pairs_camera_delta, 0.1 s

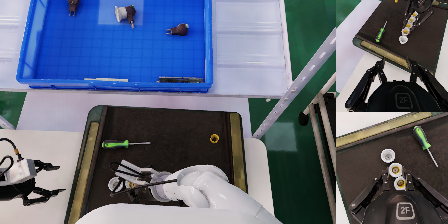R -116 232 954, -46 19 87, 41 -83 39, 37. L -322 201 877, 61 7 79, 38 85 -36, 65. Camera 1033, 0 -43 -90

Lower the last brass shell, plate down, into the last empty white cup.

R: position x=+19 y=-14 z=-5 rotation rx=+0.0 ry=+0.3 rz=+0.2 grip=+1 | L: position x=+0 y=+0 z=+0 grip=+1
